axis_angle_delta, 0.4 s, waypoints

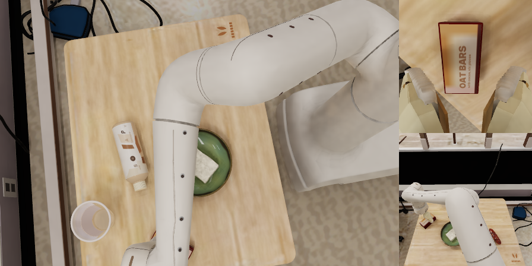R 595 286 83, 0 1 -100, -62 -78 0, 104. Camera 503 197 1048, -4 -21 -98, -98 18 0

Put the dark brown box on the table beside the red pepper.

position: 0.7 1.2 -0.7; rotation: -0.25 -0.41 0.88 0.7; gripper: 10.4
